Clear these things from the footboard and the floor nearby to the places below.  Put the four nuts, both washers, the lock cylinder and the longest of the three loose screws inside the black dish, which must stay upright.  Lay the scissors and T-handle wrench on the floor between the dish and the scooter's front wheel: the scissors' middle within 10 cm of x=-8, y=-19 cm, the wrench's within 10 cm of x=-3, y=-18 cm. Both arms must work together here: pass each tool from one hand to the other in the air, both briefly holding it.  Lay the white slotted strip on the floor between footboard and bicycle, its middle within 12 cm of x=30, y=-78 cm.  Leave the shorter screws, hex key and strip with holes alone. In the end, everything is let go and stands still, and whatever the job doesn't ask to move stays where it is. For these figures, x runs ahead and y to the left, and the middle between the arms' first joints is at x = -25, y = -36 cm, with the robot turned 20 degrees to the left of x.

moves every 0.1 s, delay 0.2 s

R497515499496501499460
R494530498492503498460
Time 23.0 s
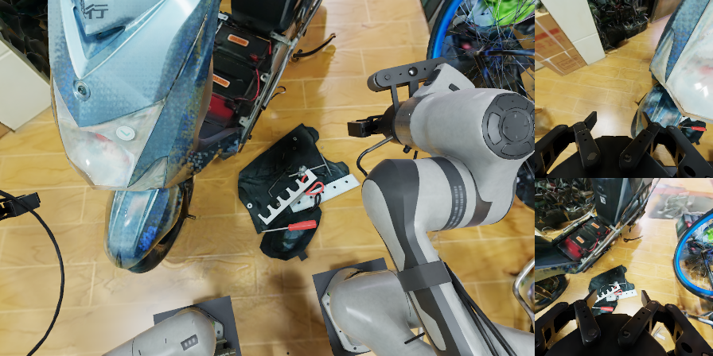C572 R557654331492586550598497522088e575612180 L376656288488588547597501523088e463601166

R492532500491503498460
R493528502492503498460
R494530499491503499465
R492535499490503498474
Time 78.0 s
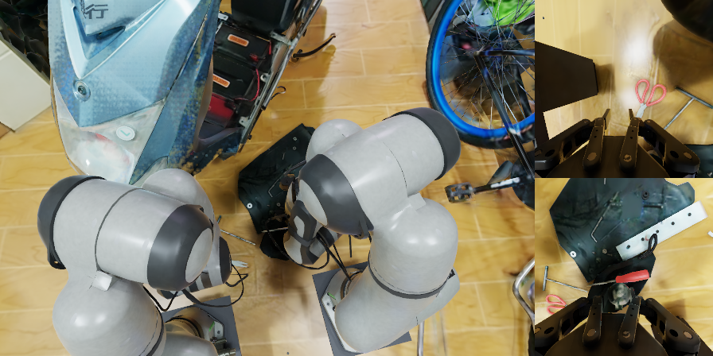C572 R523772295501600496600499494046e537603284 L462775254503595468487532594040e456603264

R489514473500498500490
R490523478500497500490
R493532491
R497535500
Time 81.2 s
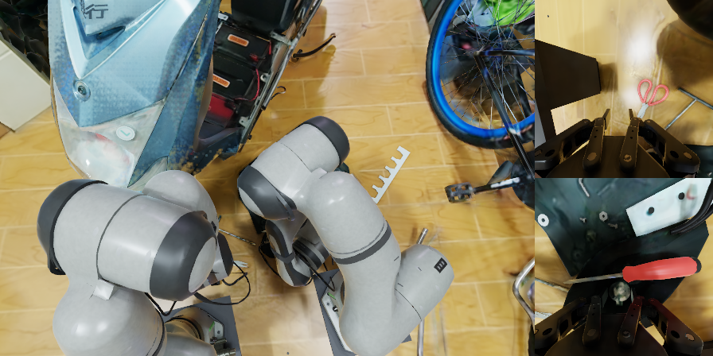C572 R517800284500600496600500500052e514633296 L462774254505594467486533593040e458602262

R507446508
R512467521
R514485528499499500500
R515497533
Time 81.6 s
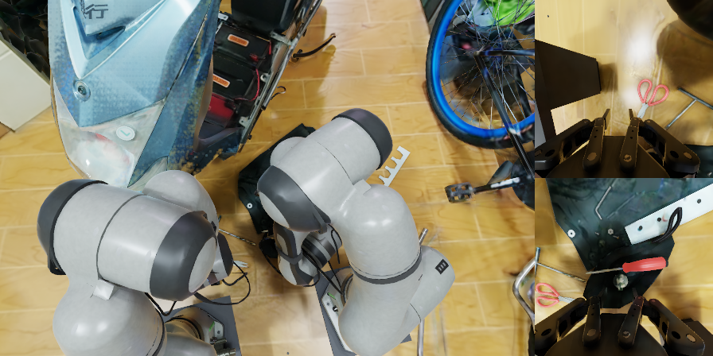C572 R519780286500600496600500500054e524613289 L462774254505594467486533593040e458602262

R507498519
R507498519500499499500
R509501524
R514501536
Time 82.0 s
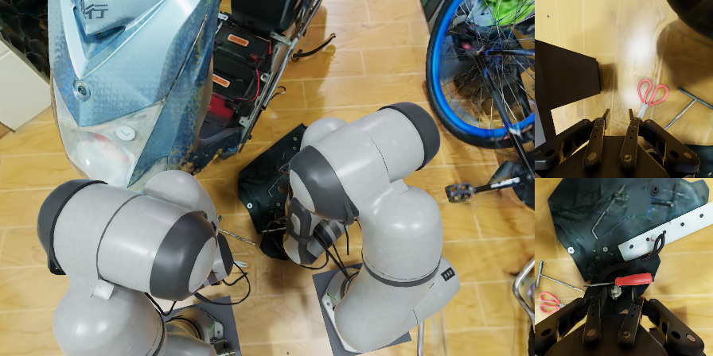C572 R524777297500600496600500501054e536608290 L462774254505594467486533593040e458602262

R511501523
R509500520500499500500
R507500523
R513501535
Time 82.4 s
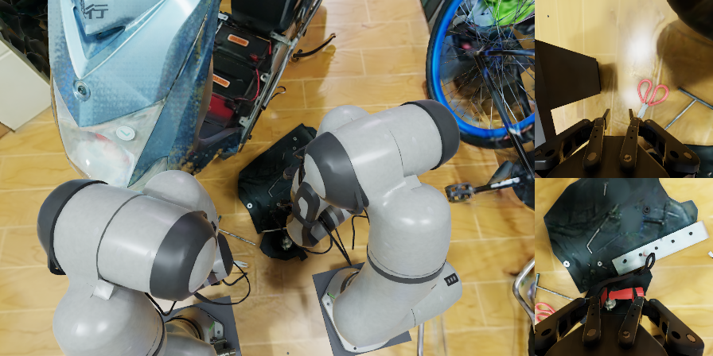C572 R528778308501600496600499502054e542608293 L462774254505594467486533593040e458602262

R511501523
R507503519500499500500
R506504523
R513504535
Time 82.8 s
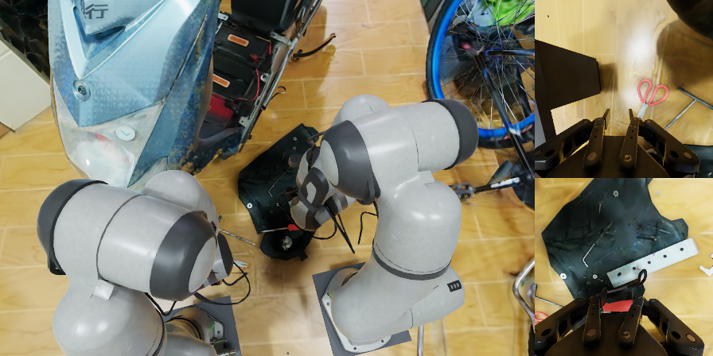C572 R533777319501600497600499502054e548608295 L462774254505594467486533593040e458602262

R512504523
R508505519500499500500
R506508523
R512510535
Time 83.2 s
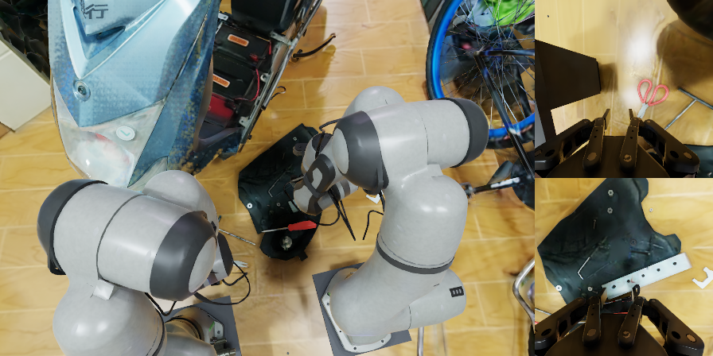C572 R537779329501600497600499503054e553610299 L462774254505594467486533593040e458602262

R511508522500499500500
R508507519
R507508523
R513512535
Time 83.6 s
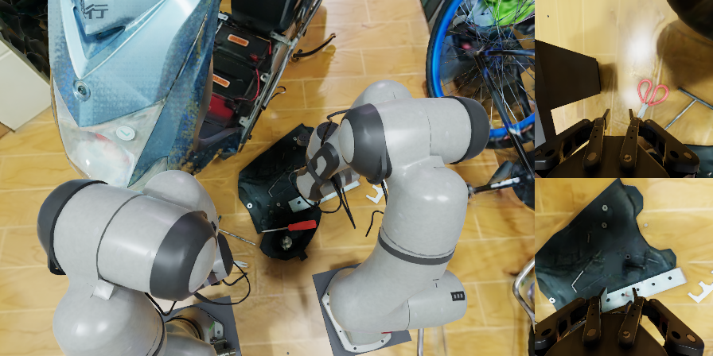C572 R541781340501600498600499504054e557614303 L462774254505594467486533593040e458602262

R511510522
R507508519
R507507523500499500500
R513511534
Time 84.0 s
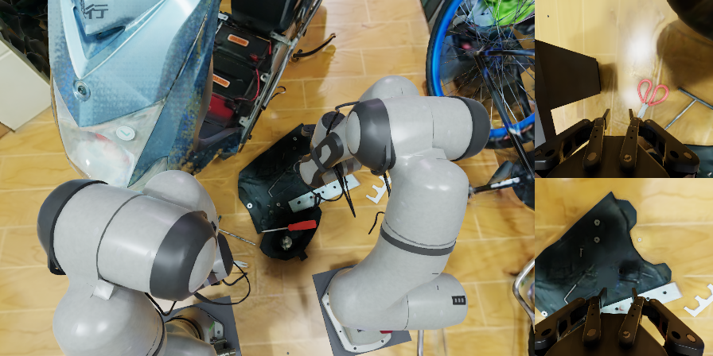C572 R545785350501600498600499504054e561619307 L462774254505594467486533593040e458602262

R511510521
R508509519500499500500
R508508524
R512511532
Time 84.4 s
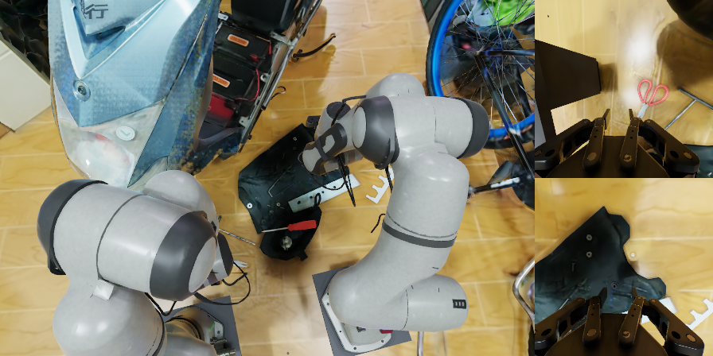C572 R550788360500600499600500505054e565624310 L462774254505594467486533593040e458602262

R509510522
R505509515
R504508513500499500500
R506509515
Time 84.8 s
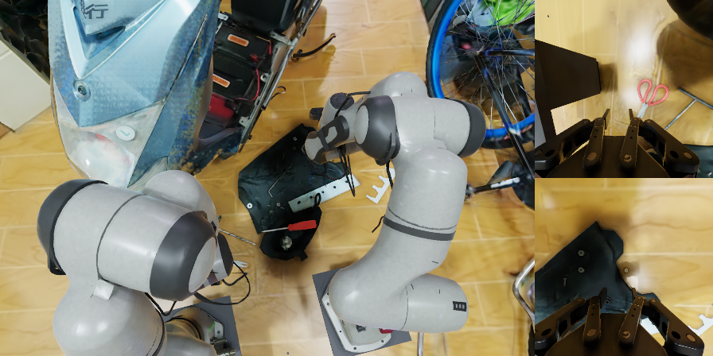C572 R553791370501600499600499506054e568630313 L462774254505594467486533593040e458602262

R505508512
R503506509
R502504507
R502505506
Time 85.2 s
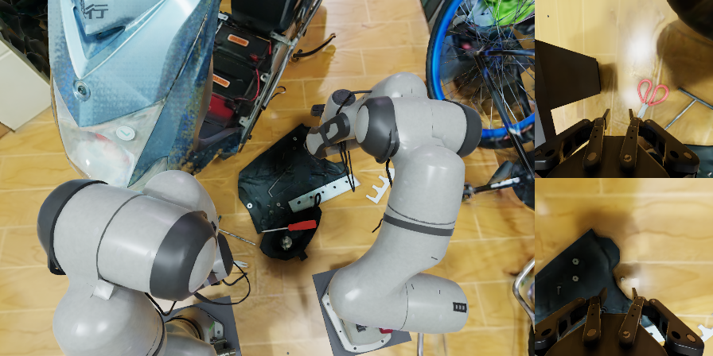C572 R556794375501600500600499506054e569634315 L462774254505594467486533593040e458602262

R502504506
R502505506
R502504506
R501503504
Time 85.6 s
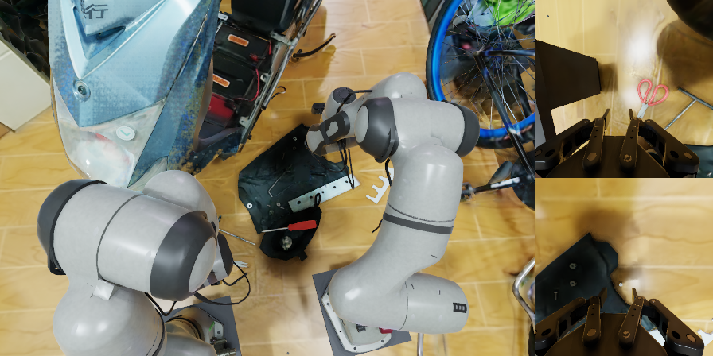C572 R556796378501600499600499506054e569636316 L462774254505594467486533593040e458602262

R500502501
hold
hold
hold
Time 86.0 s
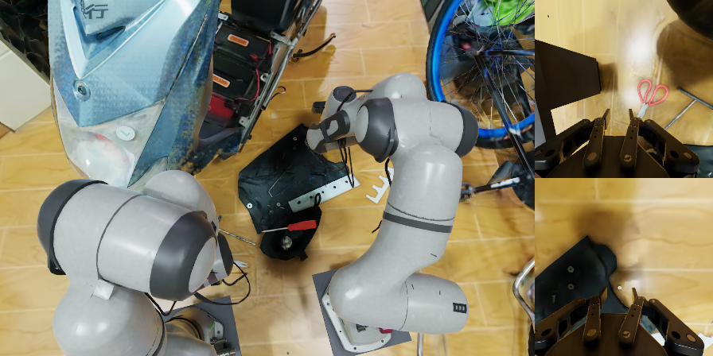C572 R557796379501600499600499506054e570637316 L462774254505594467486533593040e458602262

hold
R500504500501501500470
R500506501501502500470
R500505501501502500472
R500505501500502499482
R500505501500503499491
